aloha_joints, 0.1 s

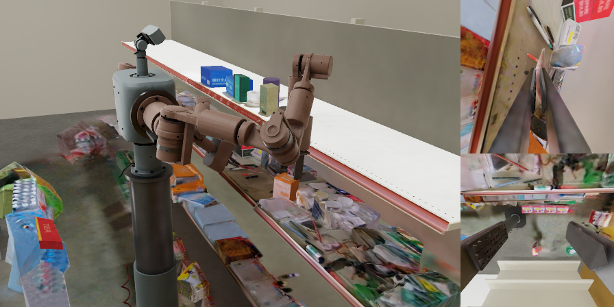R joints -9 34 54 -100 96 137 45, 336 -489 312, -2 0 -100, -1 -100 0, 82. L joints 15 105 16 -93 142 -117 -42, 424 155 85, 72 35 -61, 55 26 79, 5. Camera -335 -1656 852, 35 87 -34, 93 -37 0
[0.256, 1.833, 0.280, -1.625, 2.479, -2.047, -0.726, 0.06, -0.152, 0.595, 0.944, -1.751, 1.668, 2.399, 0.791, 1.00]

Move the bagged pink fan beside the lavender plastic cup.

[0.295, 1.650, 0.270, -1.550, 2.473, -2.163, -0.858, 0.00, -0.152, 0.595, 0.944, -1.751, 1.668, 2.399, 0.791, 1.00]
